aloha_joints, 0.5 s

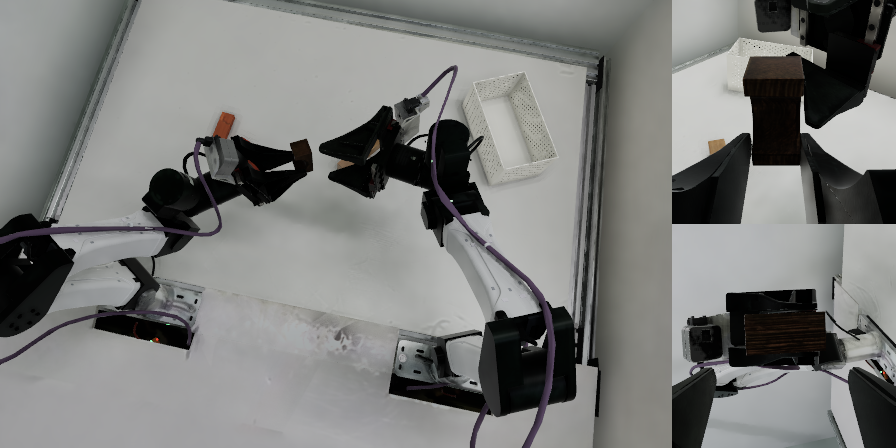R joints 21 81 48 16 -53 78, 272 -18 268, 21 96 -18, -8 -17 -98, 86. L joints -33 73 18 70 24 -13, 262 46 245, 53 -82 23, -85 -51 14, 29. Camera -31 -84 998, 26 5 -96, 21 -98 0
[-0.577, 1.275, 0.306, 1.225, 0.411, -0.229, 0.34, 0.373, 1.411, 0.846, 0.286, -0.923, 1.369, 1.00]

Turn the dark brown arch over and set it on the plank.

[-0.618, 1.238, 0.279, 1.339, 0.447, -0.239, 0.15, 0.413, 1.406, 0.810, 0.475, -0.883, 1.489, 1.00]
